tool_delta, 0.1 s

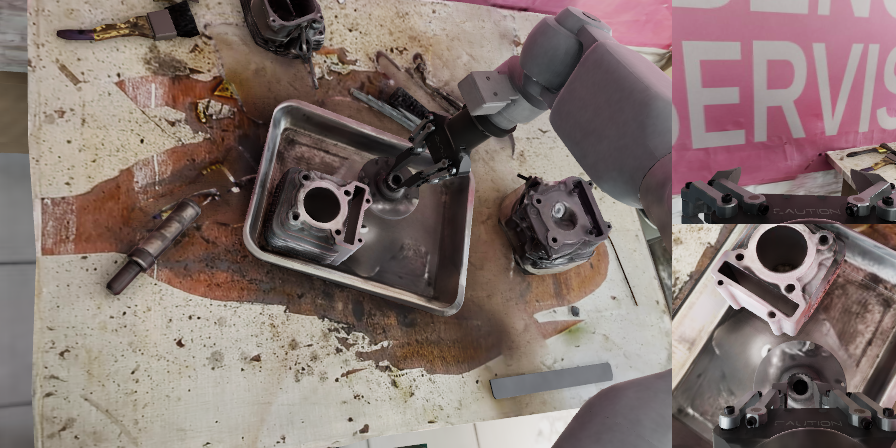R 389 776 421, -25 96 -11, -35 1 94, 24. L -349 594 226, 15 25 96, 99 -1 -16, 101. Camera 847, 33 86 38, 93 -36 0

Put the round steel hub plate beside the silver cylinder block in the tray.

R498505500499500499476
